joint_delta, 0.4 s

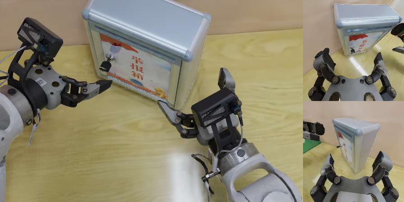R joints -90 -84 77 -109 -84 -13 12, 490 -74 228, 89 46 -5, 46 -89 -1, 121. L joints 69 -83 -88 -100 58 -31 -54, 533 112 239, 66 -63 -41, -64 -76 12, 121. Camera 190 2 1023, 32 -1 -95, -3 -100 0

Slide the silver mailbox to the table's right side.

R513495487525490496464500 L497500501505498498500500
